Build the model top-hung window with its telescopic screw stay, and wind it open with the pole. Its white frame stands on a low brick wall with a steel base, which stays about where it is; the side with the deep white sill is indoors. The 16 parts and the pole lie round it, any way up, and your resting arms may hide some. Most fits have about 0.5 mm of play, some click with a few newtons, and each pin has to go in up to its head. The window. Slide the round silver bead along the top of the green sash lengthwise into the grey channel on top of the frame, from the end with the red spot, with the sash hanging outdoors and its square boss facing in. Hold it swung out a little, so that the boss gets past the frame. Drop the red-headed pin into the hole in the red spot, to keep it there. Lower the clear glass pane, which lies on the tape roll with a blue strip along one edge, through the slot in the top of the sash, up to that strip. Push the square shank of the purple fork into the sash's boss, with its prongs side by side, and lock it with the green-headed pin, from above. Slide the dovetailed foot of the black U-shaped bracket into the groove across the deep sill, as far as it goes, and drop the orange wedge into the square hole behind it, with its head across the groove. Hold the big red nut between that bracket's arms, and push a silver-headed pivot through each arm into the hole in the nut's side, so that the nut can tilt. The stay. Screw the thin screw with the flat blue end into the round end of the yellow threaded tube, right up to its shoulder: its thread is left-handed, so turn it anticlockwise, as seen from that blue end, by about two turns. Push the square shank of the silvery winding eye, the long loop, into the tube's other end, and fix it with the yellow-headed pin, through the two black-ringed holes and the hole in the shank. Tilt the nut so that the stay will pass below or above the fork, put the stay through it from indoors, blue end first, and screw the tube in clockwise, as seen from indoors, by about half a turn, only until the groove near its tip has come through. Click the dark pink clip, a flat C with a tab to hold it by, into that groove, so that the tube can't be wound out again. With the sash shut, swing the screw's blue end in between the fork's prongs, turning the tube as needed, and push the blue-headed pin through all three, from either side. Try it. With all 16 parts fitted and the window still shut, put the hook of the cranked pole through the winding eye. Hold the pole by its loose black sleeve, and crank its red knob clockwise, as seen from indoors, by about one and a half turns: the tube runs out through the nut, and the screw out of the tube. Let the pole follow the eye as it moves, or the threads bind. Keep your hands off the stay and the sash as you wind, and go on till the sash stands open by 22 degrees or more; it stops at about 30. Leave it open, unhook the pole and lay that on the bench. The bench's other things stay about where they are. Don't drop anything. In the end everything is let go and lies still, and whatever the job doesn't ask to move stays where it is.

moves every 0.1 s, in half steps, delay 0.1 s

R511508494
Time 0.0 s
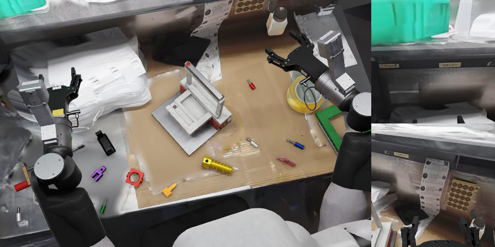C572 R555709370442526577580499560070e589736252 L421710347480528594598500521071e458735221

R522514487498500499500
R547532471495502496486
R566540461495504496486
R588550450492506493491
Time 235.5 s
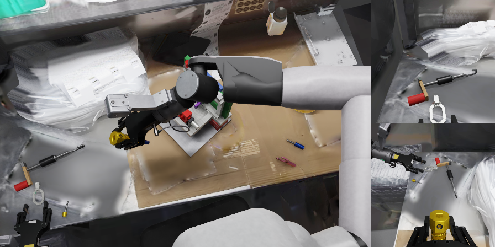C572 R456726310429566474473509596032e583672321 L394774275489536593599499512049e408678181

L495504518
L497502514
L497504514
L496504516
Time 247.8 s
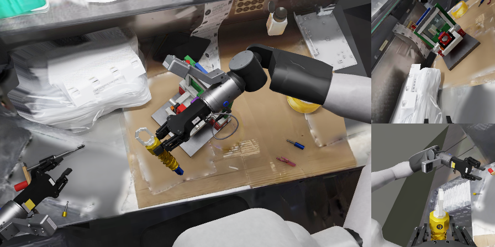C572 R481703299425521438467569564032e606679313 L421740295550536579545567441031e416690173

L463596411488456436500
L469598402492456437500
L479598393495456440500
L484596391495454445500
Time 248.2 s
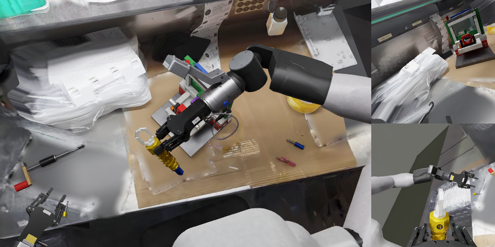C572 R481703299425521438467569564032e606679313 L414757278536519591585534459031e426696165

L492582403496460454500
L499568414497468463500e568534474
L501546441499478476500e557528481
L499532459499482485500
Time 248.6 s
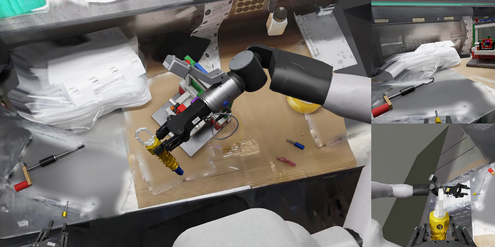C572 R481703299425521438467569564032e606679313 L412771260517512598598505482031e437702160

L498514482500492494500
L501508492
hold
hold
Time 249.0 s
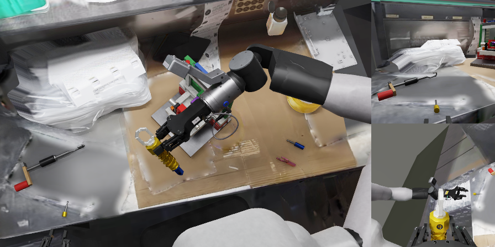C572 R481703299425521438467569564032e606679313 L412774256512512599599501488031e441704159

hold
L500500504
L502500511
L504504523
L505504532
L506502534501500498500
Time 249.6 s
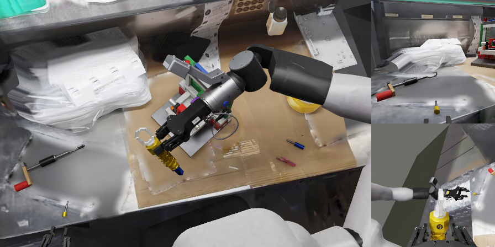C572 R481703299425521438467569564032e606679313 L412775259512512599599501488031e441705159

L505500532
L503500525e511514504
L503500520e511514504
L502500518
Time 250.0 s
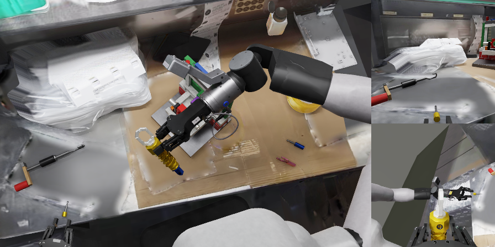C572 R481703299425521438467569564032e606679313 L413775264512512598599500487031e442708161

L502500518
L502500511
L502500511
L501502513
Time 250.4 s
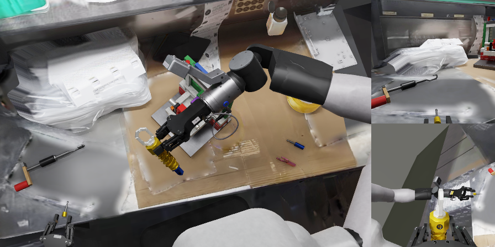C572 R481703299425521438467569564032e606679313 L413775267512512599599500488031e442709162

L501500513
L501500509
L502500505500498500470
L501500503500498500470
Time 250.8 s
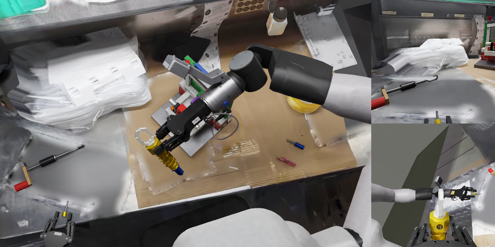C572 R481703299425521438467569564032e606679313 L413776268512512599599500488031e442710163

L502500501500500500482
L500502500498500499490
L500500500498500499490
L500500500500500500490
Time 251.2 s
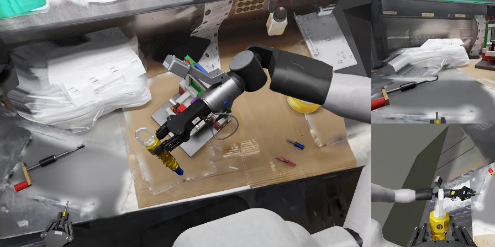C572 R481703299425521438467569564032e606679313 L414775269511512599599500489011e443710163

hold
hold
hold
hold
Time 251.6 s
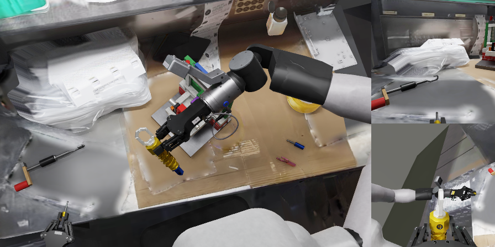C572 R481703299425521438467569564032e606679313 L413775269511512599599500489011e442710162

L502498501
L502494501
L501484498
L499478497
L513466516504506501490
L530456533509512504490
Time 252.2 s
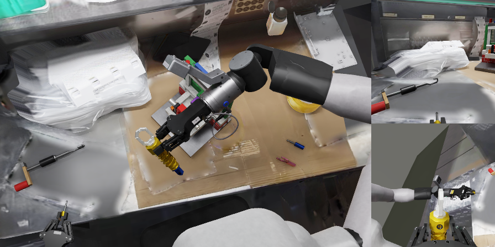C572 R481703299425521438467569564032e606679313 L414772270512511599599500488011e442708161

L551436552516520508490
L564420561522524510490
L573408562525526514490
L577406557527528514490
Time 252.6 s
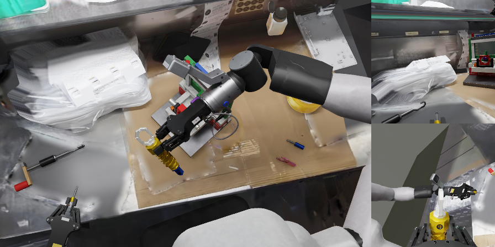C572 R481703299425521438467569564032e606679313 L425759279525501597596508475011e440708163

L579402552528528517490
L581402546527528519490
L584398537529528520490
L585398528529528520490e500516517
